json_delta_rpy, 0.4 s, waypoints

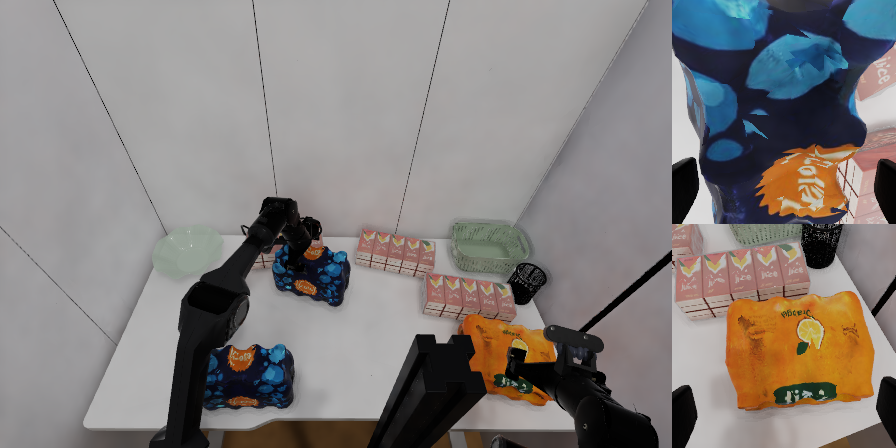R 139 -348 274, 68 -20 -71, -29 -96 -1, 99. L 478 104 160, 20 -25 -95, 92 -28 27, 99. Camera -115 51 891, 70 -2 -72, 0 -100 3

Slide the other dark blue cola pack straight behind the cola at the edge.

{"right": {"position": {"x": -0.2, "y": 0.1, "z": 0.2}, "rotation": {"roll": 0.0, "pitch": -0.1, "yaw": -0.1}, "grip": 1.00}, "left": {"position": {"x": -0.7, "y": -3.0, "z": -16.8}, "rotation": {"roll": 0.5, "pitch": 1.2, "yaw": -0.4}, "grip": 0.59}}
